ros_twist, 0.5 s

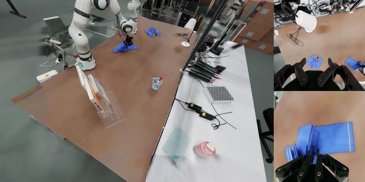R 191 6 40, -22 -2 -97, 80 57 -19, 13. L 594 518 485, 1 5 -100, -21 -98 -5, 85. Camera 857 -1154 869, -20 55 -81, 89 45 9

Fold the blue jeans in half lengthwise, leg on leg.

right_twist: {linear: {x: 0.000, y: -0.001, z: 0.001}, angular: {x: 0.02, y: 0.00, z: -0.02}}
right_gripper: {position: 0.000}
left_twist: {linear: {x: 0.000, y: 0.000, z: 0.000}, angular: {x: 0.00, y: 0.00, z: 0.00}}
left_gripper: {position: 0.085}
